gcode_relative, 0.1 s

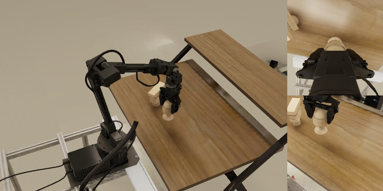R 230 31 117, -2 -1 -100, 22 -98 0, 47. Camera -220 -685 869, 34 69 -64, 90 -44 0

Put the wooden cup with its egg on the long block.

G91 G1 X2.2 Y10.9 Z6.3 A-0.1 B-0.2 C1.7 S36.0
